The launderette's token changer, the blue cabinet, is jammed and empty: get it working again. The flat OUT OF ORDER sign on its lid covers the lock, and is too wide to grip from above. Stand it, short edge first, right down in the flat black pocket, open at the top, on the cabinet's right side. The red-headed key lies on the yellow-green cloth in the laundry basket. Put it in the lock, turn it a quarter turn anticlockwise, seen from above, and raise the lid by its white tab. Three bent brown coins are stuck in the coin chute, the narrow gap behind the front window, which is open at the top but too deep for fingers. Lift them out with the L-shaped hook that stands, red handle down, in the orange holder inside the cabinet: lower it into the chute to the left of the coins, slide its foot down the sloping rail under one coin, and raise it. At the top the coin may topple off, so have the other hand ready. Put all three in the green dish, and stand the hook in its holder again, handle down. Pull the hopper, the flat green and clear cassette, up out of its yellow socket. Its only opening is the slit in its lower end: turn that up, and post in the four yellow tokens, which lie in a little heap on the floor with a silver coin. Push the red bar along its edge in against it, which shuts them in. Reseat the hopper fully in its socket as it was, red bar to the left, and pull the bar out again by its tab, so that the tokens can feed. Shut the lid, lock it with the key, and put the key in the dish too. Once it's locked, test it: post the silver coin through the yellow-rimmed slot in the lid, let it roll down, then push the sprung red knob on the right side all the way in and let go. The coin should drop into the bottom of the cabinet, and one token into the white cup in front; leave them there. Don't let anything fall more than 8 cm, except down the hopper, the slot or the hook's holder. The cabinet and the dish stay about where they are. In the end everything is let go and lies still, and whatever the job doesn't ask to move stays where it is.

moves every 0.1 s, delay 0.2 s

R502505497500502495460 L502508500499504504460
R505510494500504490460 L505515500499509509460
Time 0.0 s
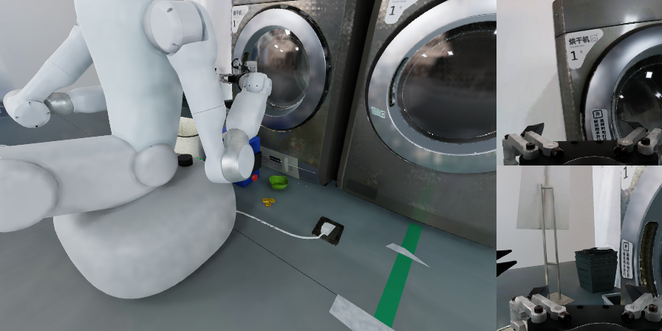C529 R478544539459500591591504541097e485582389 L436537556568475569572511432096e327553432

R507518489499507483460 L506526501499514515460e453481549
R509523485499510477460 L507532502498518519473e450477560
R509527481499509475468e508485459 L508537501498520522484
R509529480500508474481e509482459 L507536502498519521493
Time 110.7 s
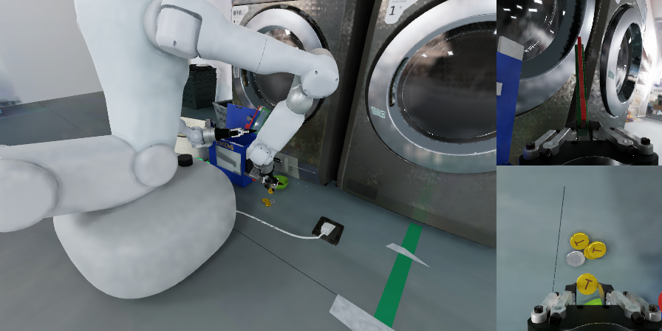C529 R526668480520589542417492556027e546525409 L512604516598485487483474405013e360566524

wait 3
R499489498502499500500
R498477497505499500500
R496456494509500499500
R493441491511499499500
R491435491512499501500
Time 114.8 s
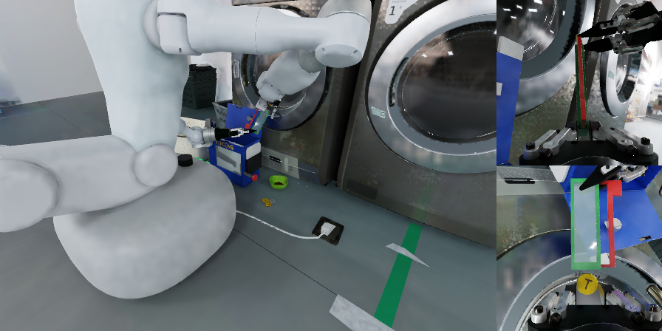C529 R523577522504548588412460527027e546503377 L512604516598485487483474405013e360566524

R499504500
R499504499
R498505500502501499500
R498506501504502498500
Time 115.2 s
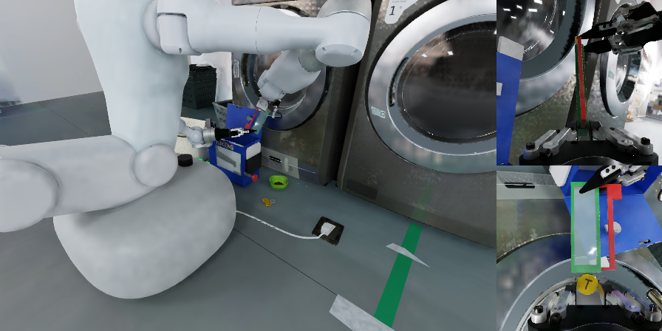C529 R522578522503549587412459526027e546503378 L512604516598485487483474405013e360566524

R496508498510505497500
R496506497517508496500
R493510495509505498500
R494508497e499510500
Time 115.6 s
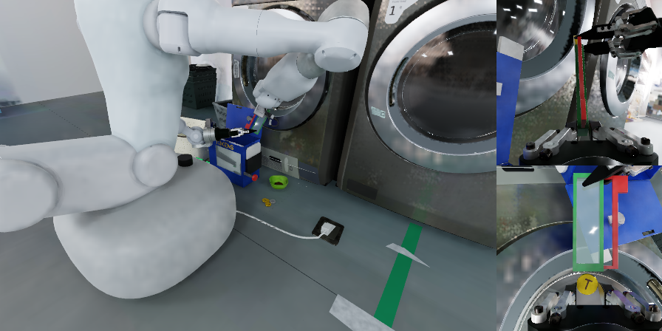C529 R523578522513532594412460526027e546507379 L512604516598485487483474405013e360566524

Re498505496
hold
hold
hold
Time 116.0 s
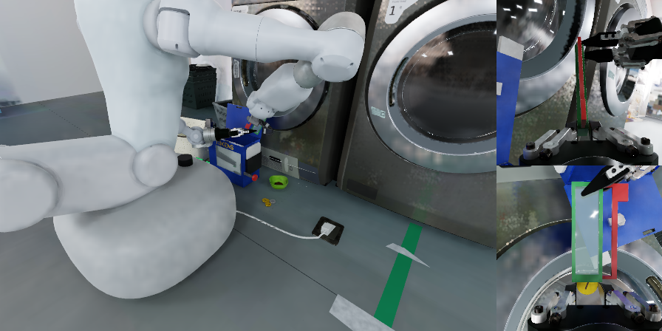C529 R522580522514532594412460527027e546510380 L512604516598485487483474405013e360566524

R500500500500500501514
R500500500500500501509
R500500500500500500506
hold
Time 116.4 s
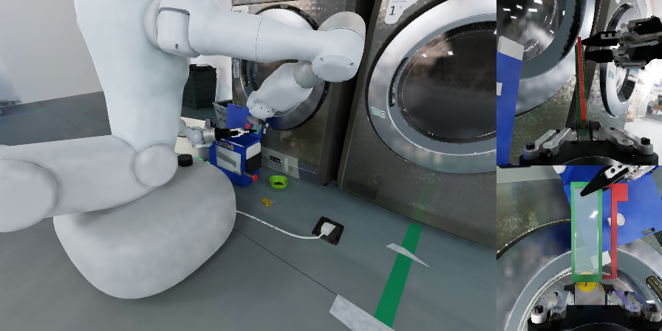C529 R521580521514532594413459527036e546510380 L512604516598485487483474405013e360566524

hold
hold
R499495490
R498490480
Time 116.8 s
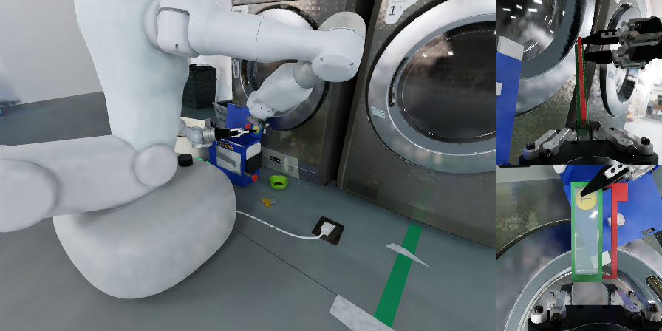C529 R522580521514532594413460527036e545510378 L512604516598485487483474405013e360566524

R497505467495506505500
R495522459489512510500
R490536458486515514500
R489540462485516516500e497510496
